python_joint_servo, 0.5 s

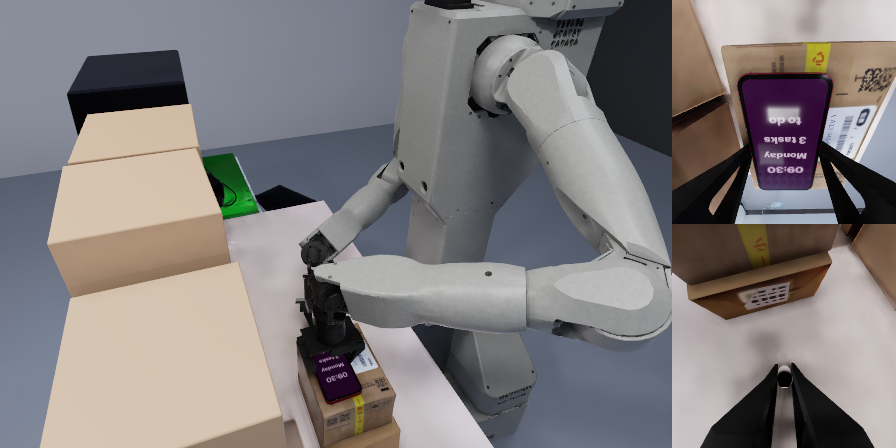R joints -1 -9 34 89 31 -34 51, 438 112 32, 16 59 -79, 96 -26 0, 16. L joints 33 63 -57 -106 -19 38 75, 467 320 175, -2 1 -100, -100 -1 2, 76. Camera 642 845 900, -27 -78 -56, -94 33 0
right.servo_j([-0.026, -0.150, 0.595, 1.559, 0.534, -0.589, 0.893])
right.gripper.move(0.016)
left.servo_j([0.578, 1.104, -0.993, -1.849, -0.327, 0.660, 1.318])
left.gripper.move(0.076)

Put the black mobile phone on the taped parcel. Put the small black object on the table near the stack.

right.servo_j([-0.027, -0.148, 0.597, 1.553, 0.534, -0.580, 0.893])
right.gripper.move(0.000)
left.servo_j([0.575, 1.103, -0.994, -1.847, -0.327, 0.653, 1.306])
left.gripper.move(0.035)
